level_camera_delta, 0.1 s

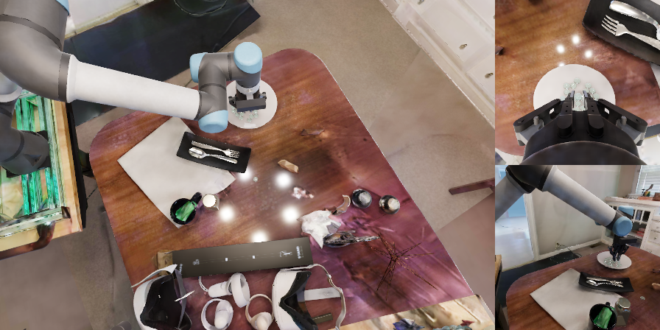R 2 880 461, -1 100 0, -99 -1 -15, 18. Camera 948, 0 96 27, 100 0 0

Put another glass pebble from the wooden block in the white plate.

R500521501500500500482
